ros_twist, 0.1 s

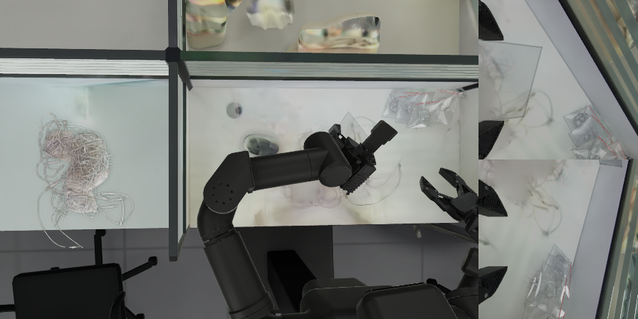R 307 -368 172, 65 27 -71, 38 -93 -1, 64. L 428 -88 192, 40 -31 -86, -60 -80 1, 98. Camera 378 314 1162, -2 -6 -100, -1 -100 6

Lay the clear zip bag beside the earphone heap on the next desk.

right_twist: {linear: {x: 0.000, y: 0.000, z: 0.000}, angular: {x: 0.00, y: 0.00, z: 0.00}}
right_gripper: {position: 0.064}
left_twist: {linear: {x: 0.066, y: 0.132, z: 0.268}, angular: {x: 0.09, y: 0.11, z: 0.01}}
left_gripper: {position: 0.086}
